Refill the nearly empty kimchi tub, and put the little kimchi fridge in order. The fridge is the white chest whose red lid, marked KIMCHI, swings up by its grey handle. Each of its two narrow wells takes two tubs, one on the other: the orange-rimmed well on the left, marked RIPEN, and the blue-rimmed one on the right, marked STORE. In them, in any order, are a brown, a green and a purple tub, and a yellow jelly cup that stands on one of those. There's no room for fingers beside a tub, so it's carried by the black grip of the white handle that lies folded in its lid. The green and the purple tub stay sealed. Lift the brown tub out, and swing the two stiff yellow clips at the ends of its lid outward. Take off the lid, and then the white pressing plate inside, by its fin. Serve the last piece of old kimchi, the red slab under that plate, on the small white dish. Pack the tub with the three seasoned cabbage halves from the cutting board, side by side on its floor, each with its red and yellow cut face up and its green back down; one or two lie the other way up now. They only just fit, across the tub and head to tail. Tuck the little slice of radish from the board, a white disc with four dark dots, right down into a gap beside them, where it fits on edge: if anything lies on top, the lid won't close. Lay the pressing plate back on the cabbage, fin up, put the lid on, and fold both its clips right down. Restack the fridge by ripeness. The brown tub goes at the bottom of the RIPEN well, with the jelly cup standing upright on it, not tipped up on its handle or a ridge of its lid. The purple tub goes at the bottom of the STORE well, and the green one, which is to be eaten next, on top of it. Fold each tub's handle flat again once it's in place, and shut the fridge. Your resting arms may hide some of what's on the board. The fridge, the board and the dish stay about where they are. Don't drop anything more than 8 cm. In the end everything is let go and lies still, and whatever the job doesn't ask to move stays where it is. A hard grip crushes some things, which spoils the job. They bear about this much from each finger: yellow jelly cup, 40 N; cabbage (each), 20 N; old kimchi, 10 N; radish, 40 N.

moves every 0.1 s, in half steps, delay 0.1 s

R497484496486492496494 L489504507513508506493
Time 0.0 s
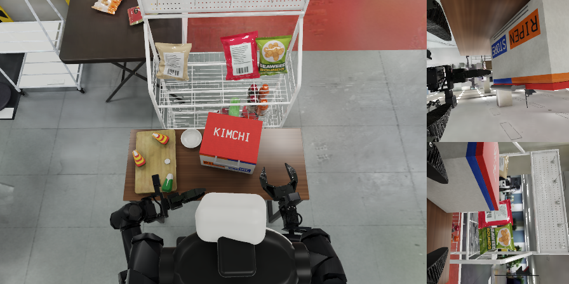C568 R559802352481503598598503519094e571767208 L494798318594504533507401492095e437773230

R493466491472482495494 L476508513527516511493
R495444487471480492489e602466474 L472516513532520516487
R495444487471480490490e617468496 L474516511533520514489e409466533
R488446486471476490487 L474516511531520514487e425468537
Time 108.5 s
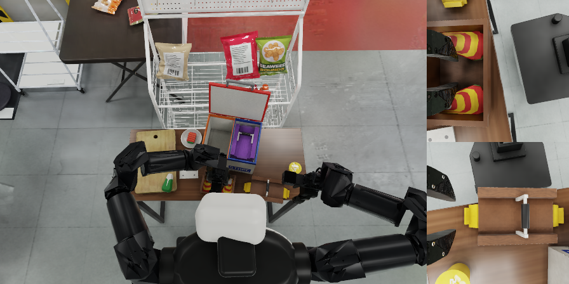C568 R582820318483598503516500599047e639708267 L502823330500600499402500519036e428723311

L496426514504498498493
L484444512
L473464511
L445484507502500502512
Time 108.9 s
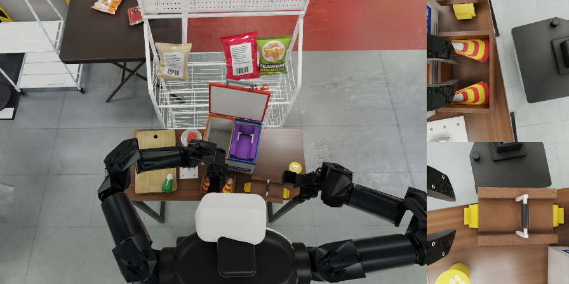C568 R582820318483598503516500599047e639708267 L501812330501600500402501518029e423718310

L431492508502500502512
L426496509502500500510
L427498507502500500513
L422498509502500500510
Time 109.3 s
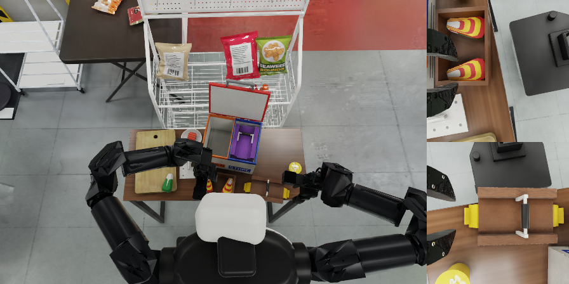C568 R582820318483598503516500599047e639708267 L488811330500600500402500520040e414715306

L425496507502500500507e452498464
L424496509502500502511e454498462
L427498505502500500509
L429498508502500500507
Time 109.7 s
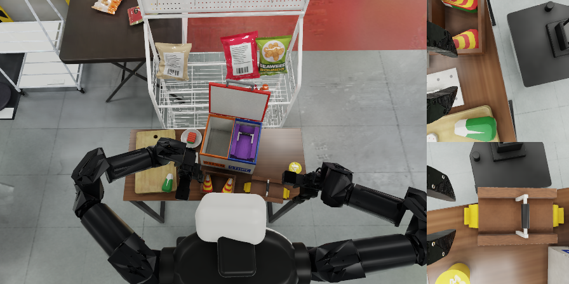C568 R582820318483598503516500599047e639708267 L473811330500600499402500521052e404714299

L424496509502500500505
L424496511
L424496511
L455496509
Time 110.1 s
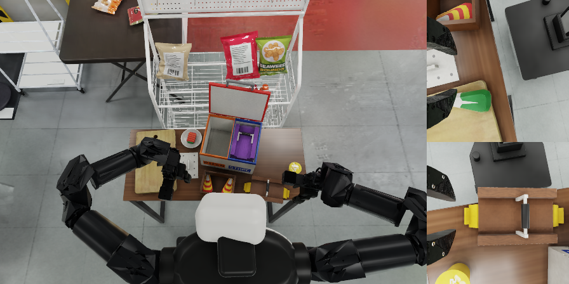C568 R582820318483598503516500599047e639708267 L458811330501600499402501522057e397712292

L461500507
L457502507
L453502508
L465500508
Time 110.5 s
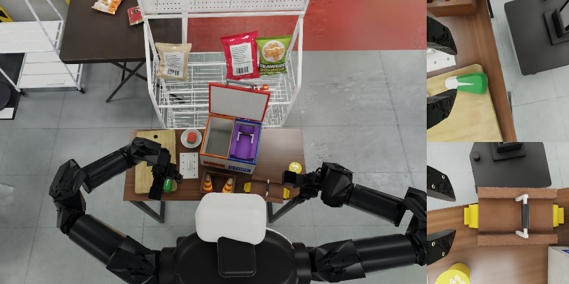C568 R582820318483598503516500599047e639708267 L450812330501600499402501522058e394711288

L473498507502500502500
L483504508
L491510507
L493514505
